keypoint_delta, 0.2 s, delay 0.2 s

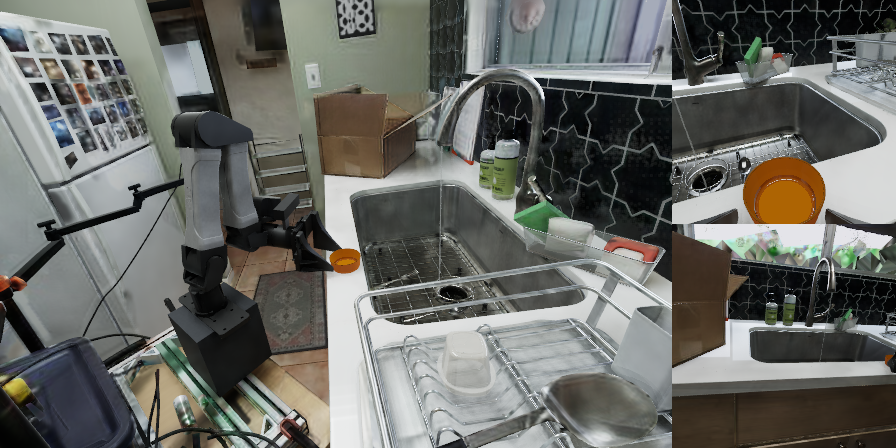R -60 421 682, 95 13 -27, -28 3 -96, 74. Camera 687, -6 43 90, 99 13 0

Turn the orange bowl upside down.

R515507495498506495501497504
